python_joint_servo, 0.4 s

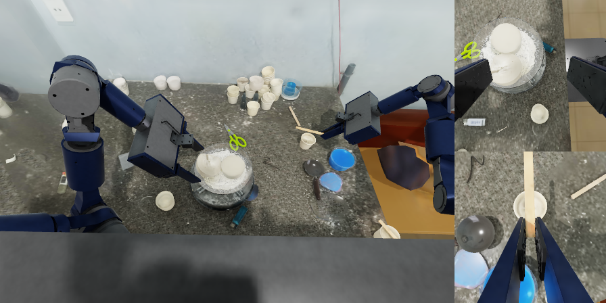R joints -56 64 95 -63 49 98 -83, 602 -359 96, 15 47 -87, 95 -30 0, 8. L joints -112 -112 127 -123 -25 130 29, 394 78 233, 0 -49 -87, -100 1 -1, 86. Torso joints 499. Base. Head 0 57. Camera 120 2 713, 54 -1 -84, 1 -100 2
right.servo_j([-0.985, 1.122, 1.652, -1.105, 0.853, 1.708, -1.446])
right.gripper.move(0.008)
left.servo_j([-1.949, -1.947, 2.210, -2.149, -0.433, 2.272, 0.514])
left.gripper.move(0.086)
torso.move(0.499)
base.move(0.000, 0.000, 0.000)
head.move(0.000, 1.000)

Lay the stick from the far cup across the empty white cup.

right.servo_j([-1.000, 1.158, 1.637, -1.433, 0.889, 1.902, -1.213])
right.gripper.move(0.000)
head.move(0.000, 0.998)
